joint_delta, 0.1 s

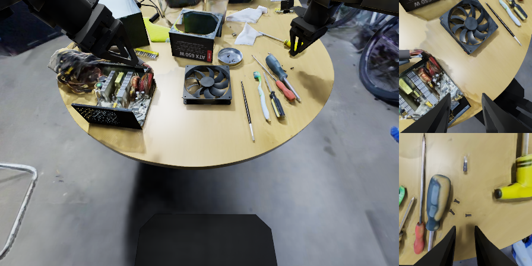R joints -87 32 104 -53 -94 15 74, 703 -268 64, 2 2 -100, 58 -81 0, 25. L joints 77 -56 -73 114 97 13 -69, 522 169 178, 17 -45 -88, -68 -69 23, 39. Torso joints 120. Base. Camera 219 25 407, 50 0 -87, 0 -100 0

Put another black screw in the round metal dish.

R504500501504500503494501 L500500500500500500500501 B500500500
